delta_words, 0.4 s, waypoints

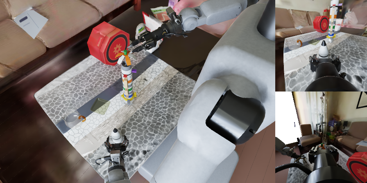R -30 563 641, -89 32 -33, -35 1 94, 35. L -113 947 373, -10 49 87, 99 1 11, 80. Camera 992, 0 82 58, 100 0 0

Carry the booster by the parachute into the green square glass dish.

R left 18 down 8 near 5 tipaway 0 close 1 L right 3 up 27 near 34 tipaway 0 open 1
